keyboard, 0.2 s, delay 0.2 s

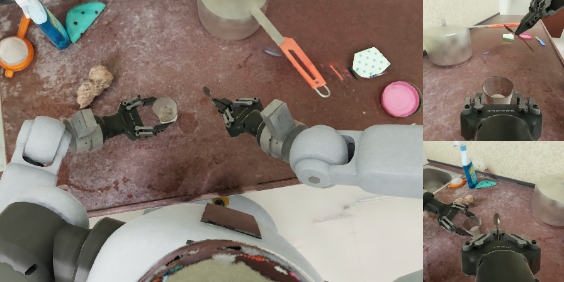R 8 843 231, -58 64 51, 72 10 69, 3. L -110 945 234, 79 51 35, 41 0 -91, 61. Camera 1003, 0 99 17, 100 0 0

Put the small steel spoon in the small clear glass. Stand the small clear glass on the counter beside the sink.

R> a46 r4 w7 i6 q2 j4 x3 L> x12
